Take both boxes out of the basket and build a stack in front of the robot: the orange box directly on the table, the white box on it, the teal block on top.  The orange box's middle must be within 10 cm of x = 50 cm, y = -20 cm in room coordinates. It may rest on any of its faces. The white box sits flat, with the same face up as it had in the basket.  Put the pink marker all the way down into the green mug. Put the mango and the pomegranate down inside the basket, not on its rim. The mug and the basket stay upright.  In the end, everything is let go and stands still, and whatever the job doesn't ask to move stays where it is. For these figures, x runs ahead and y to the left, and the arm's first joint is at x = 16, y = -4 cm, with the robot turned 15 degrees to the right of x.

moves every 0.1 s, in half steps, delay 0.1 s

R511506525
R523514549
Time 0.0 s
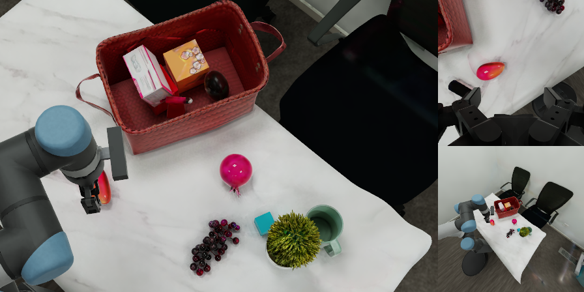C571 R431782326496600499518500402085

R543532592
R559548629
R572564660502498500500
R579574678504494498500
R582578689506490498500
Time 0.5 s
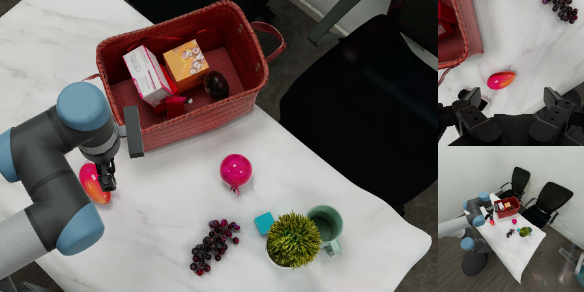C571 R439787342496600499518500402085

R584580695510484497500
R582578699514480495500
R582578701516476495500
R580582700518472493500
R580586698518470493500
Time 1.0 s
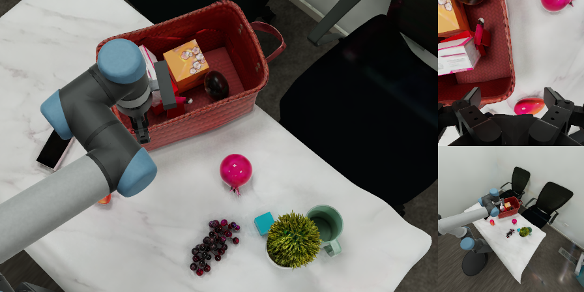C571 R451797369498600505526505404085

R580590696517472491500
R578594694517474491500
R576590686512478493500
R577584676510482495500
R563572643506488496500
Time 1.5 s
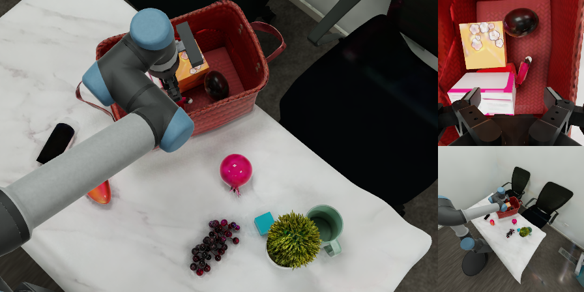C571 R465811401502599514540512409085

R550562613504492498500
R532544574
R518530545
R509518524
R501512512
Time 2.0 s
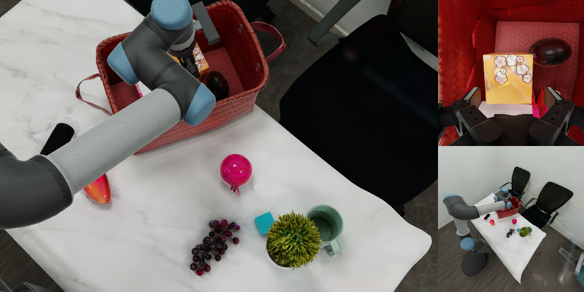C571 R471818414502599516543513411085

R498506506
R498502500
R496500498
R498498496
R498498496
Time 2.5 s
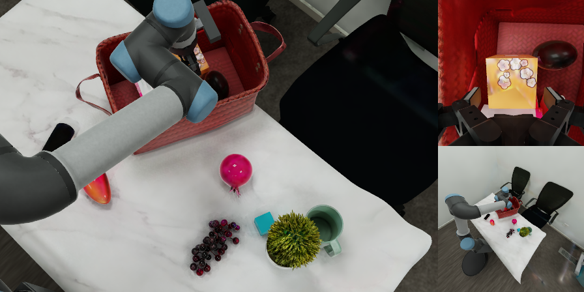C571 R471820415502599516543513411085

R498498496
R498498496
R498496496
R500496498
hold
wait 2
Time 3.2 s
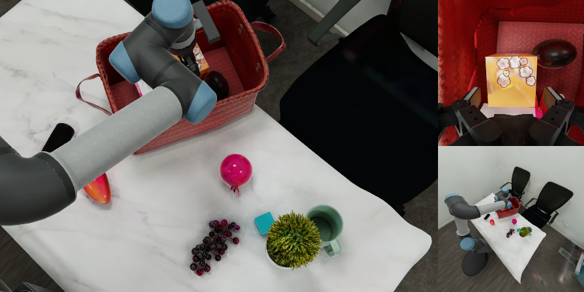C571 R471819415502599516543513411085

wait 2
R504518504
R504534508498500500500
R505556512
R503574514
R503576514
R501574512
R499564510
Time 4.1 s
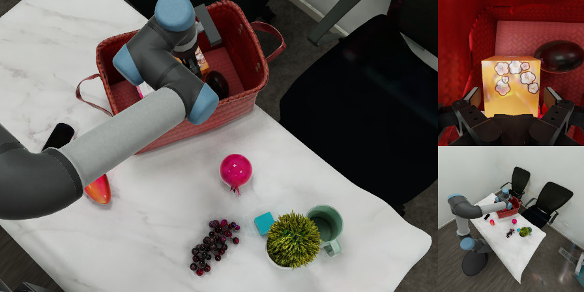C571 R472827416502599515543513411085

R498556508
R498542506
R496530504
R496522504
R496516502
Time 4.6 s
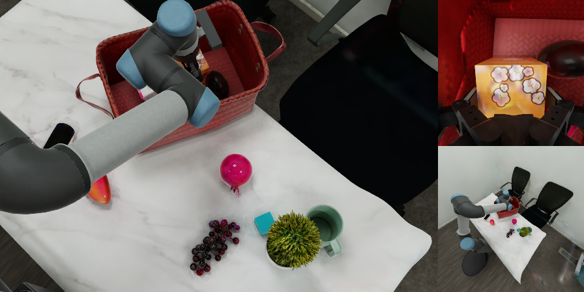C571 R472832417502599515543513411085

R496512502
R496512502
R496510502498498500460
R498506500498498500460
R498504500498498500460
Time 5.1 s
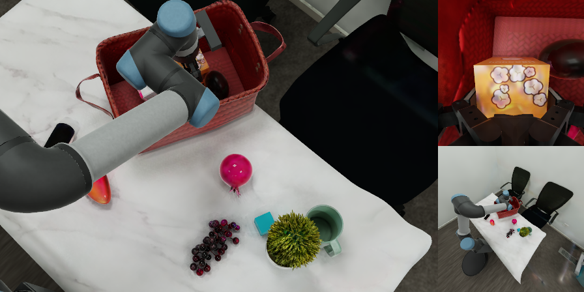C571 R472834417502599515543512411084

R500500500500500500460
R498494496500500500460
R496490494500500500460
R496490494500500500460
R498490494
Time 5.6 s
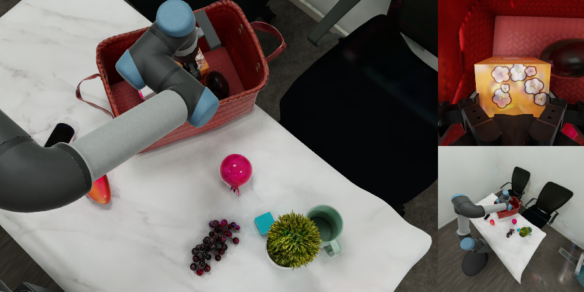C571 R472833417502599515544512411074

R498490496
R500490498
R500490498
R502492500
R502494500
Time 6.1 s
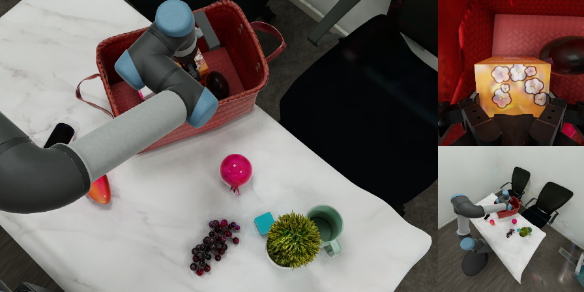C571 R471833417502599515544512411074

hold
hold
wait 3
R502472502
R502444504
R504392502
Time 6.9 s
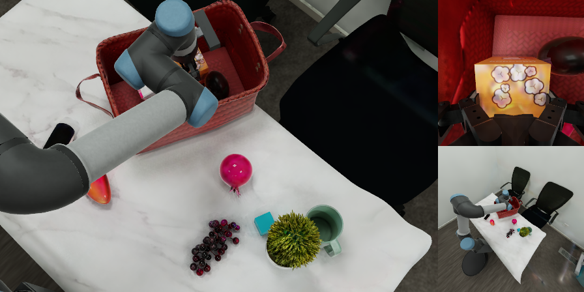C571 R471831417502599515544512411074

R506348500500502500490
R509320476498514502490
R508304454498524502490
R507312414496542502490
R504324382496556502490
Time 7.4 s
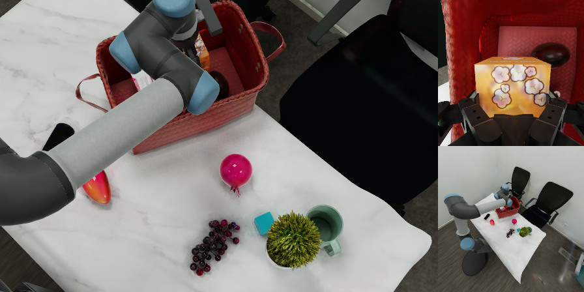C571 R473807414502599514538512408074

R498348350496572504490
R491370325494586504490
R480400307494598504490
R471424294494606502490
R461452288496612500490
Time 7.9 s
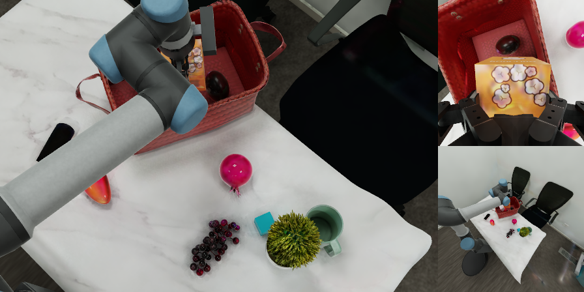C571 R472786390506599509497510401074

R453474283496614500490
R449504283498614498490
R447528285498614498490
R445560295498610496490
R442586303500604494490
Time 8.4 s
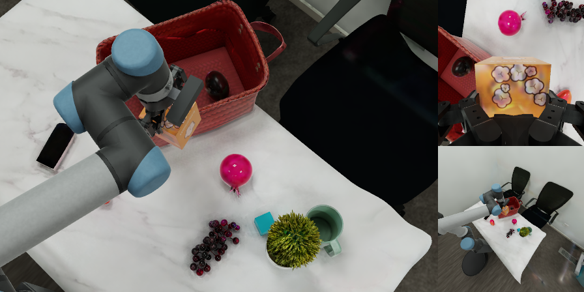C571 R465784357510599503442509419073

R437614320500592494490
R435634334500582494490
R434656354500566494490
R435670370500552496490
R443676397500534498490
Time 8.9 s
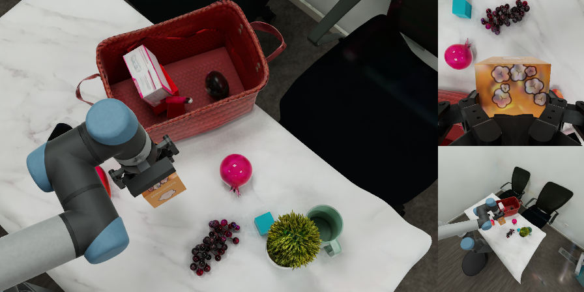C571 R456803332514599498413511451074

R452674417500520498490
R465652444500510500490
R476630465
R485602479
R491580489
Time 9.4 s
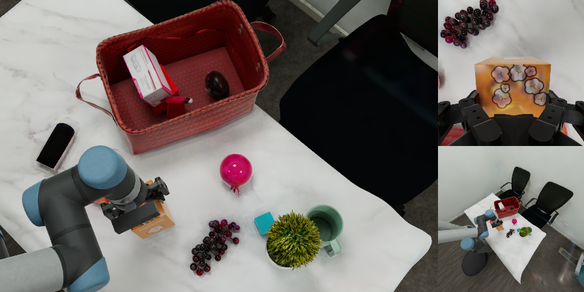C571 R451826322514599497410512459073

R494560496
R496546498
R498532498
R498520498
R498514500
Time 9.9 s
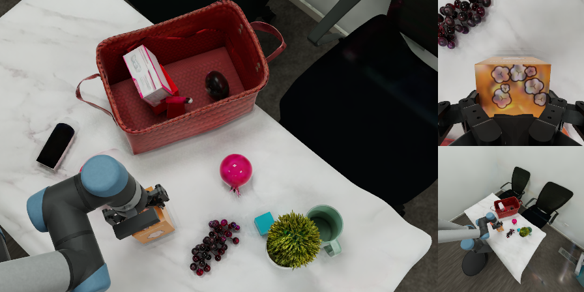C571 R450833321514599497410512459073

R498508500
R498506500
R498506500
R498504500
R498504500
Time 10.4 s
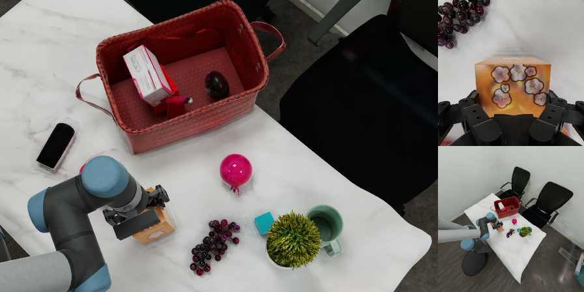C571 R450834321514599497410512459073

hold
hold
hold
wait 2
R500498500500500498514
R500498500500500500512
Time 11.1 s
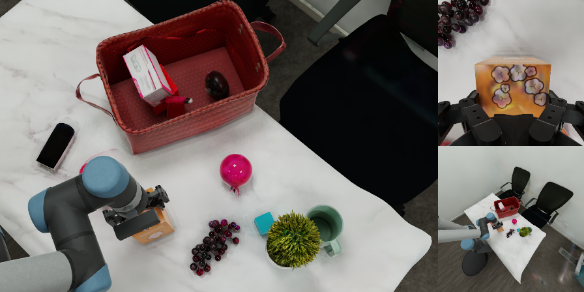C571 R450834321514599497410511459073

R500498500500500500512
R500496500500500500512
R496470502500500500507
R492444504
R480404529
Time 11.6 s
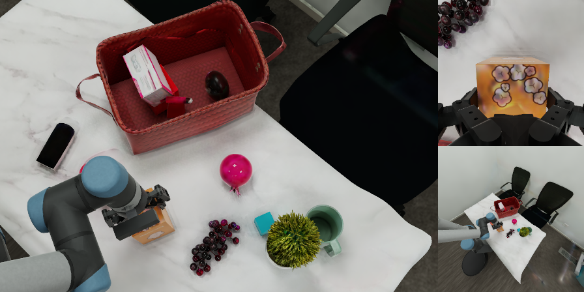C571 R449832321514599497410511459085

R471374553502500498500
R473364595504500498500
R479364629508500498500
R494380660510500499493
R506396683514498499493
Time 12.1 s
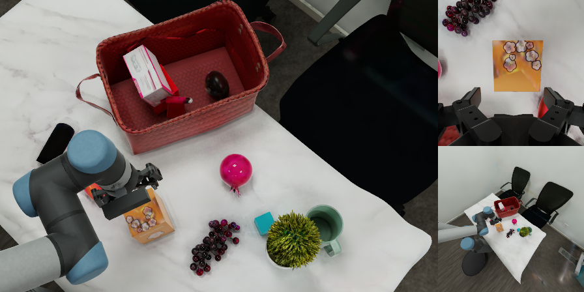C571 R446814334515599499410513459085

R516420699516498499493
R521438709516498497490
R521460717516498497500
R518476721516498497500
R506500723514498499500
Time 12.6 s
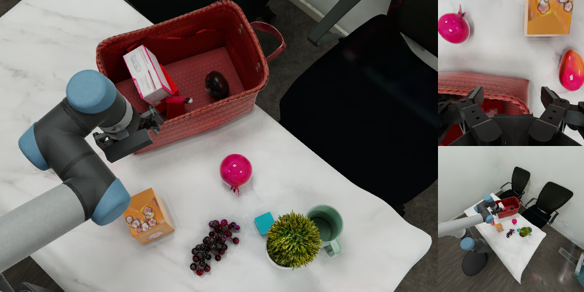C571 R449804364516598507410517459074

R494518722512498499500
R481536709508500500500
R472550695
R472552657
R476550621
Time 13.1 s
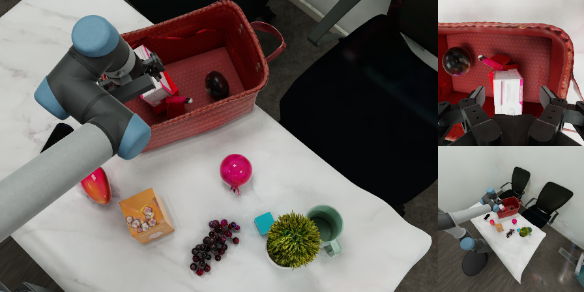C571 R447807395516598512410520460074

R484538579
R489526548
R495516526
R499508514
R502506508
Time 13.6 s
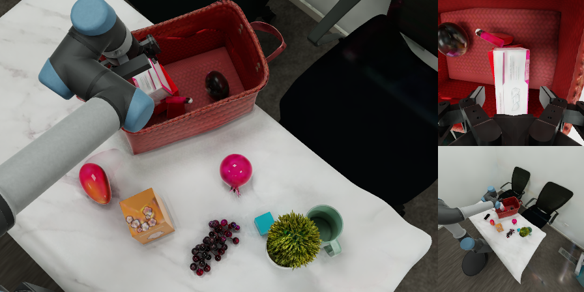C571 R445812404516598512410520460074

R502504506
R502502504
hold
hold
hold
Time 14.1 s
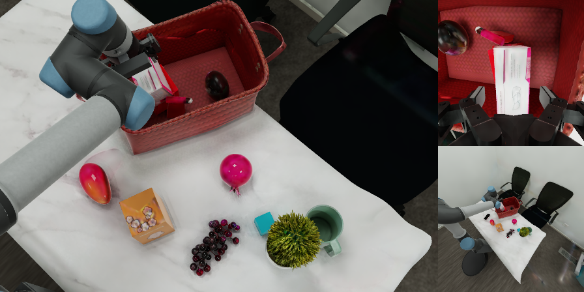C571 R445812405516598512410520460074

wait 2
R502514500498500496508
R504528502494500494508
R508552504494500492508
R510572507494500494507
R512578507496500496500
R512580505
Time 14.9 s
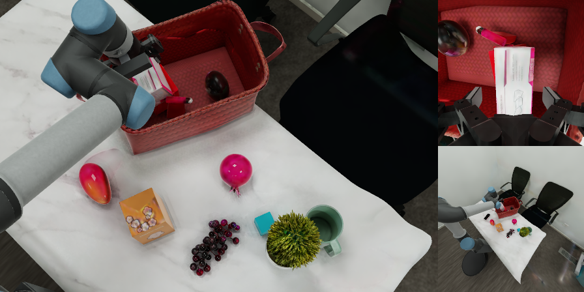C571 R447818406519598510411522460082

R510568503
R508558502
R506540500
R504528498
R502516496
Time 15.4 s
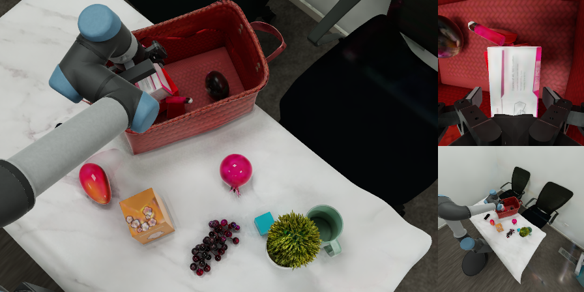C571 R448826407520598510411522460082

R502510496
R502508496498500500460
R502506496498500500460
R502504496498500500460
R500502496
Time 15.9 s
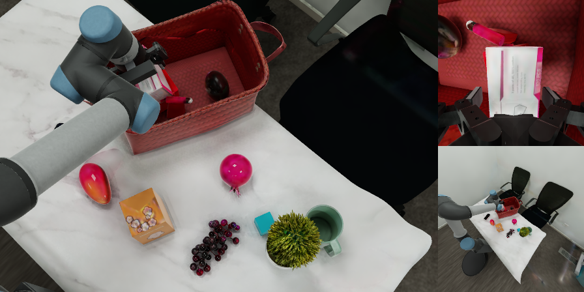C571 R448827407520598509411522460066

R500500496500500500460
R498500498500500500460
R498500498500500500460
R500498500500500500460
R500498500500500500460
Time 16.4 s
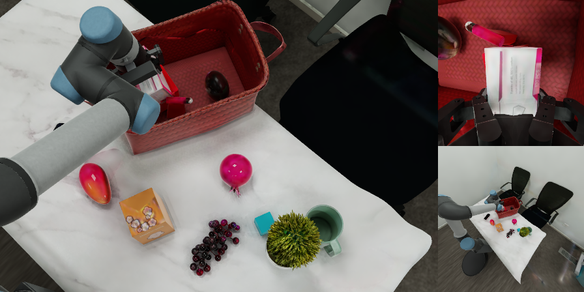C571 R448828406520598509411522459052

hold
R492470502
R486440503
R478392491
R473350481498500502490
R475328445496500504490
R479318413496500506490
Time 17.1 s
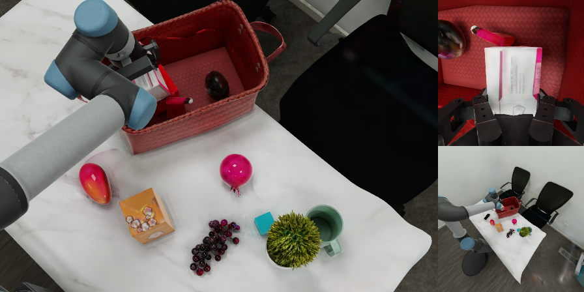C571 R446816404519598507411520459050

R487330375494500508490
R494344345491502510490
R501374320491502512490
R504402302489502511490
R509432288489502511490
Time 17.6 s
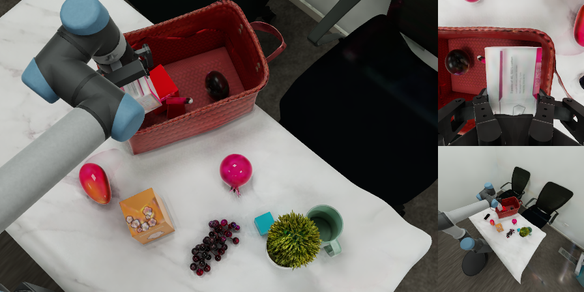C571 R445794383514599502410514459050

R513454282489502511490
R514486280491502510490
R512510280494502508490
R507542286496500506490
R503568292
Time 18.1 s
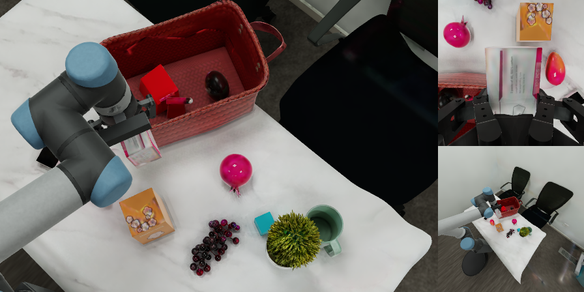C571 R448790350509600497409507459050

R498588316
R495602335
R494602382
R494596420
R496580454
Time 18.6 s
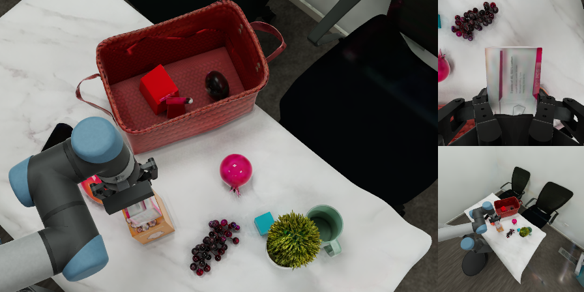C571 R447805325507600496409505459051

R499564478
R501548490
R500536496
R500522500
R500512502
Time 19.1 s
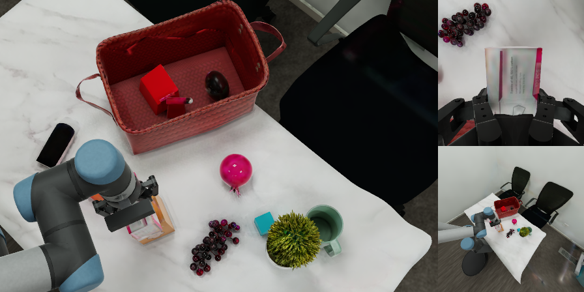C571 R447814321508600496409505459051

R502506502
hold
hold
hold
hold
